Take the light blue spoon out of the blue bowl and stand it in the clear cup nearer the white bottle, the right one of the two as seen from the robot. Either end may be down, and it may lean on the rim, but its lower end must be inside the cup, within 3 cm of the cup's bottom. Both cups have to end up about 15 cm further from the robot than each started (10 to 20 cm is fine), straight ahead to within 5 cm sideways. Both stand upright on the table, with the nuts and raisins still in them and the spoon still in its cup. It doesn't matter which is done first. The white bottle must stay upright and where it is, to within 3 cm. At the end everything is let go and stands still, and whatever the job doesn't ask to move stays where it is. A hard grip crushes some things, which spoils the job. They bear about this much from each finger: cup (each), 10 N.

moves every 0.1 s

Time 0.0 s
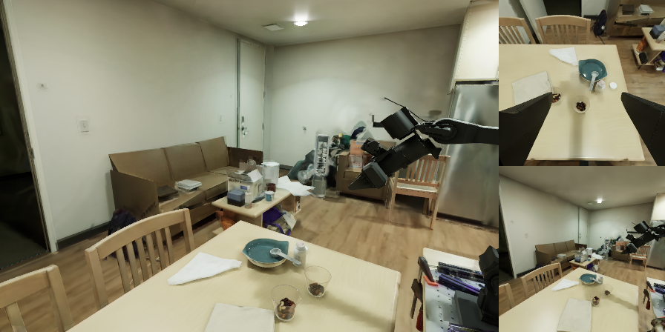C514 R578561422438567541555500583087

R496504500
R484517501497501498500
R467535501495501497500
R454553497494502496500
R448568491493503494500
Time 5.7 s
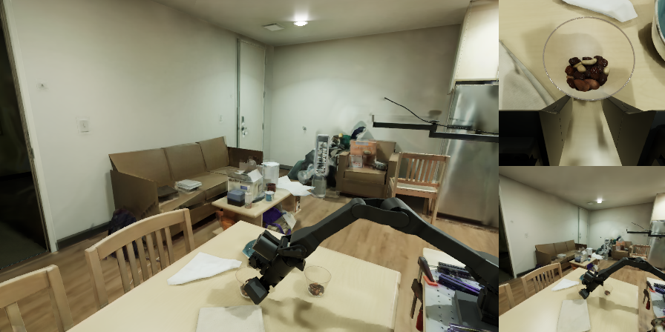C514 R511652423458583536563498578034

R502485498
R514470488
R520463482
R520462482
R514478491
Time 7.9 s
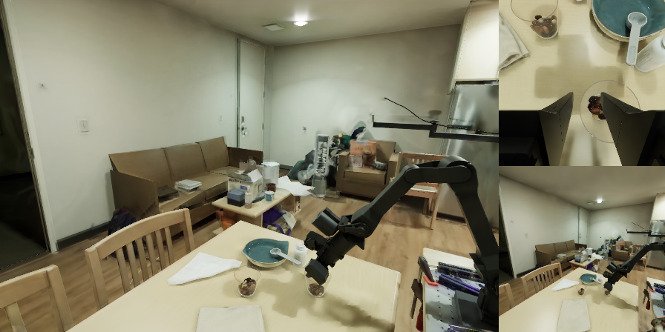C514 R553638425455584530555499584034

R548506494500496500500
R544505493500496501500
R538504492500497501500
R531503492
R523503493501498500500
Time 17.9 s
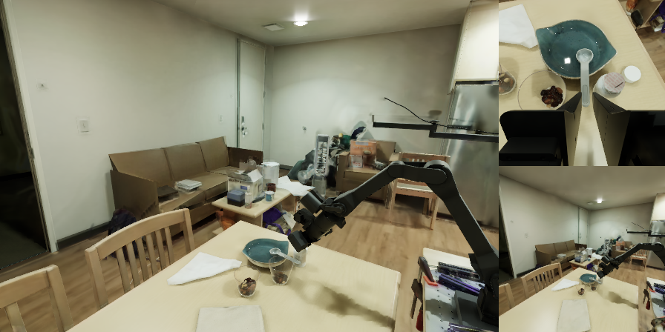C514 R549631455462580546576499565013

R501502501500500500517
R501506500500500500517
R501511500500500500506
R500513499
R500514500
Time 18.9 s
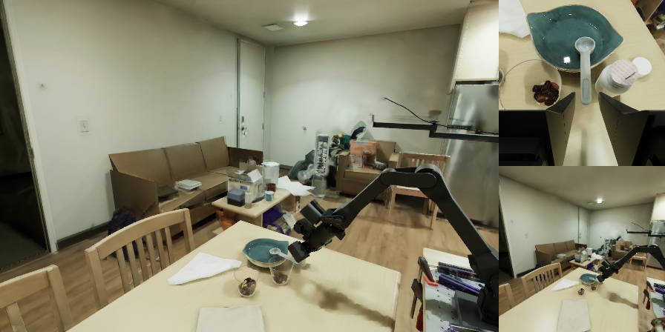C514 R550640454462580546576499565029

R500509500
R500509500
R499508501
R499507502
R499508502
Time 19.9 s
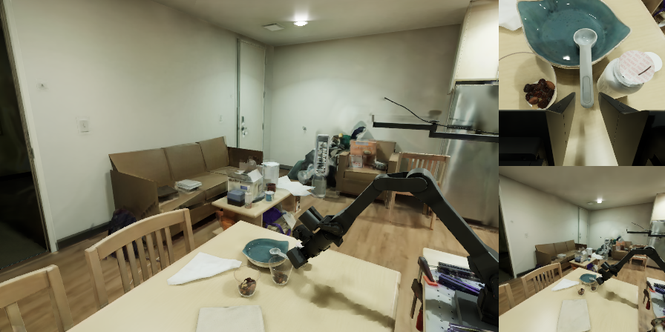C514 R549647455462580547576499565029

R498504503
R498502502
R499504500
R499503501
R497503503
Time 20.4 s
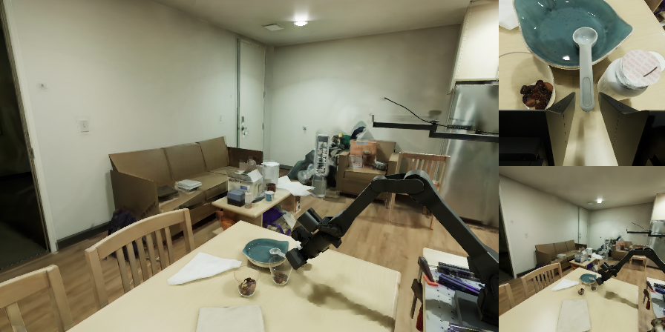C514 R549648456462580547576499564029

R498504503
R498502503
R498503503
R497503502
R498504503
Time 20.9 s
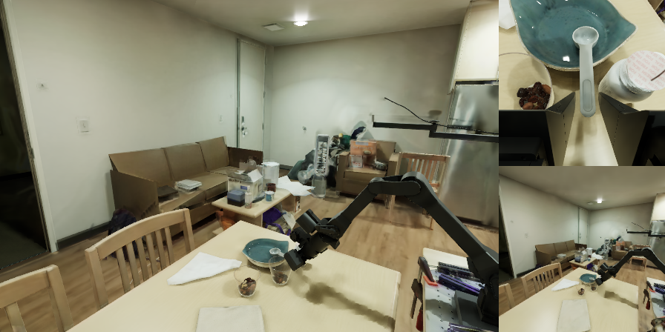C514 R548650457462580547576499564029

R499502502500500500494
R500500501500500500494
R499499500500499500489
R500500501500500500490
R500500500500500500491
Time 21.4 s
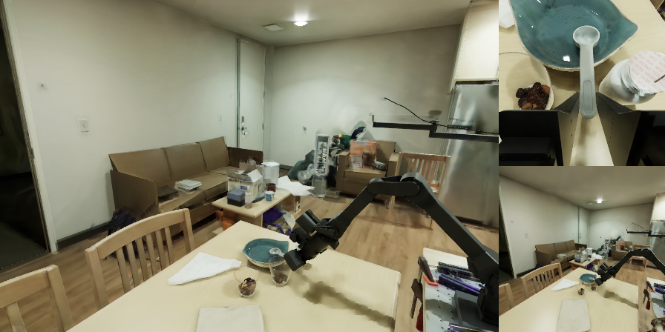C514 R547651457462580546576498565018

R500500500500500500492
R500500500500500500494
R500500500500500500494
R500500501500500500504
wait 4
R500493500
R501486500
R502472497
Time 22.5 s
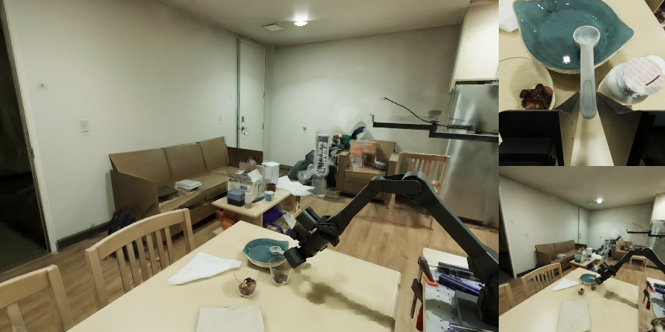C514 R548647457462580546576498565018

R504463495
R506461494
R506461493
R503477495
R501493498
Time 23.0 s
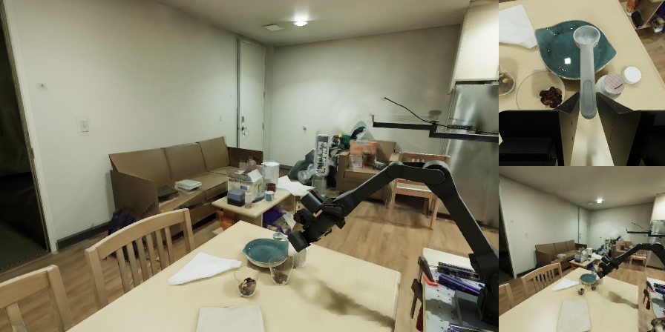C514 R549631455462580546576499565018

hold
hold
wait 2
R500499499499500500500
R497499496496501500500
R493498490493501500500
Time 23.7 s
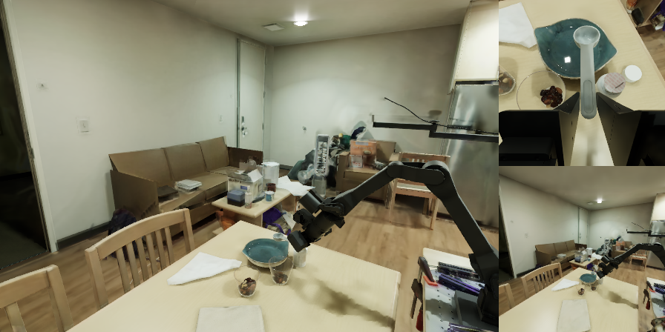C514 R549631454463581544577500564018

R491497485490502499500
R490495481488503498500
R490495476486504497500
R491492473485504497500
R493490471484505496500
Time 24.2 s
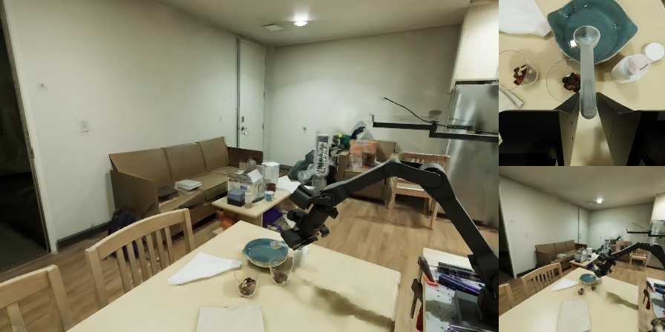C514 R544628443469591527581510558018

R495489469484505495500
R497487470485506494500
R499486470487506494500
R500486473488506494500
R501488478490505495500
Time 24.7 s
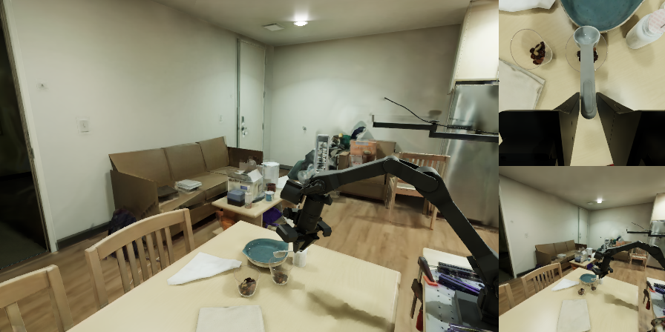C514 R543622429480598509587514547018

R502490483493504497500
R502494489496502498500
R501497496
R500499499
hold
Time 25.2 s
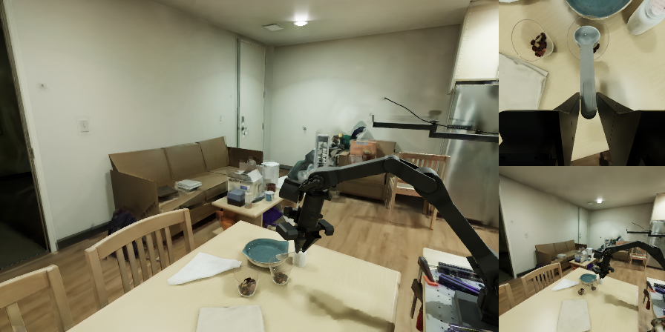C514 R544620426483598504589513543018

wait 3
R499505500
R499509501498500499500
R499513501498500498500
R499512501498500499500
R499508501
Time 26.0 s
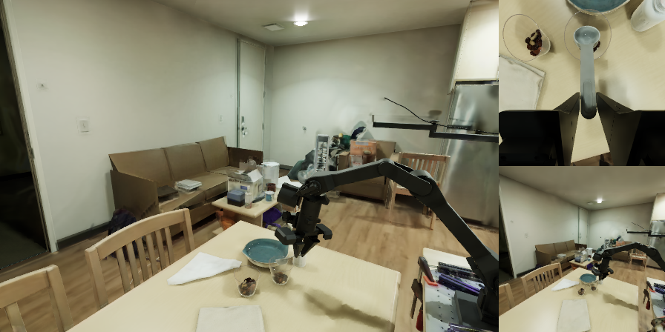C514 R543624426485599502589513543018

R500507501499500499500
R499508500499500499500
R499507501499500499500
R500508501
R500506501498500499500
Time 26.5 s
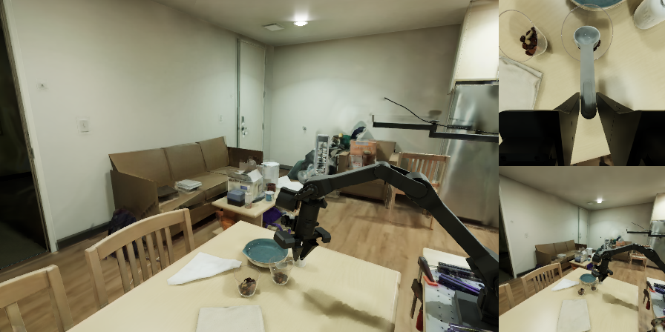C514 R543627426486599500589513543018

R500507500
R499506500
R499505501
R500505501
R500505500499500499500
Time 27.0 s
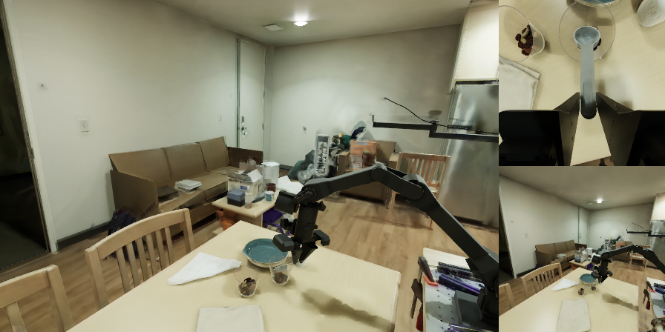C514 R543631427487599499590512543018

R500505500
R500504500
R500504500499500500500
R499504500
R500504501
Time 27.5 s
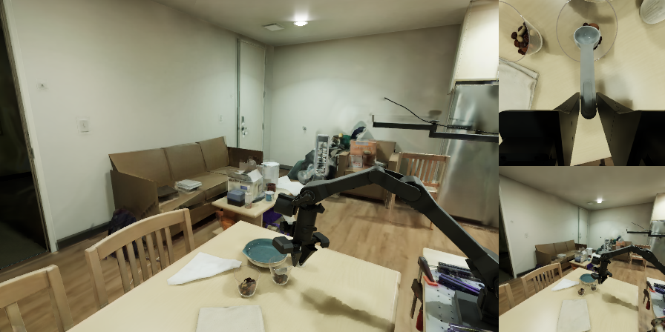C514 R543633427487599497590512543018

R500505501499500499500
R500504501
R500504500
R500504500
R500503500
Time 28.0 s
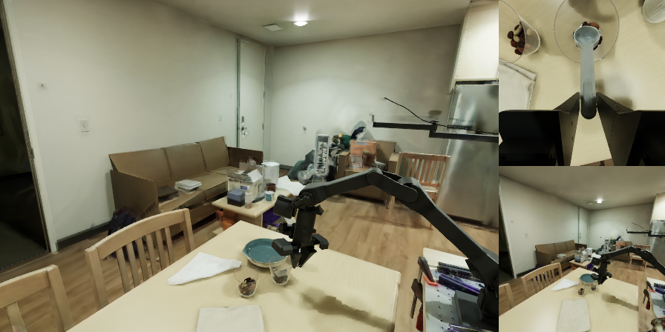C514 R543635427488599497590512543018

hold
hold
hold
hold
R500500499499500499521
R500501500499500499521
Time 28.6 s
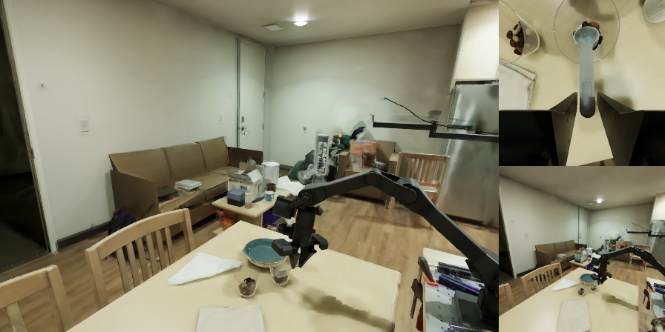C514 R543635427489599496590512543033

R500500500500500500514
hold
hold
hold
hold
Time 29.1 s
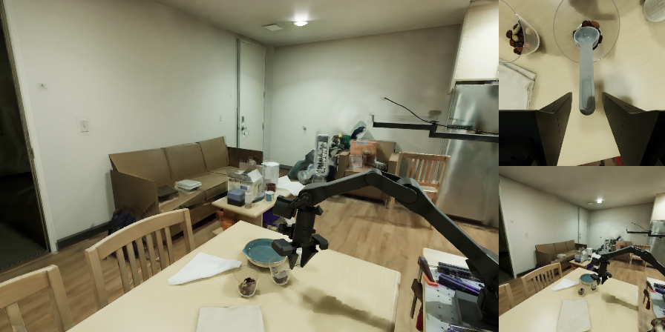C514 R543635427489599496590512543038

R501492500
R503483501
R503474501500499500511
R504470501500500500511
R505467500500500500520
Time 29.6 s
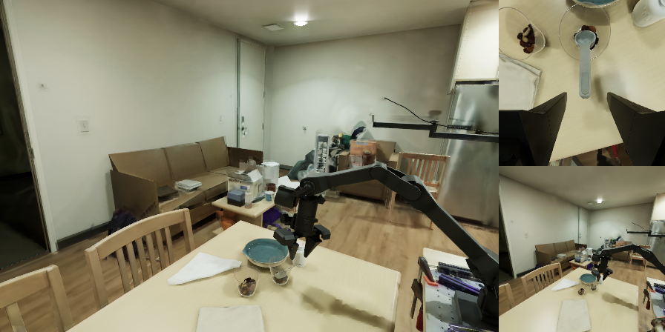C514 R544625427489599496590512543053

R504465500500500501513
R502479501500500501508
R501493500
hold
hold
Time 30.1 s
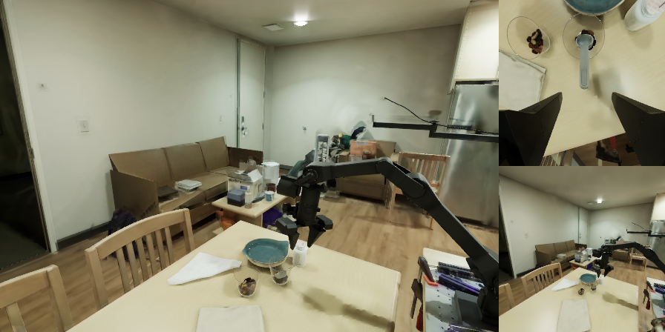C514 R545617428488599496590512542063

hold
hold
hold
hold
hold
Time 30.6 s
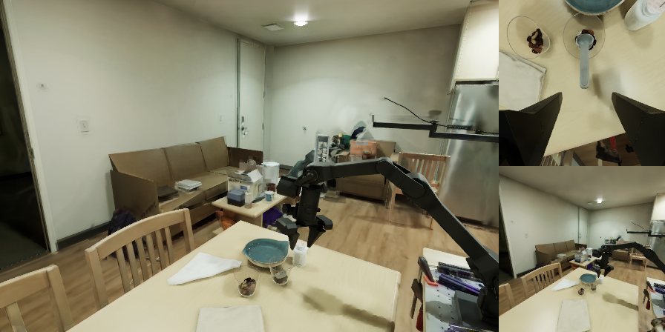C514 R545618428488599496590512543063

hold
hold
hold
hold
hold
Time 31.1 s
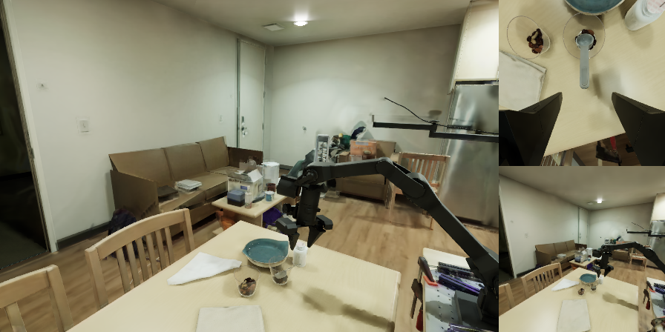C514 R545618428488599496590512543063

done
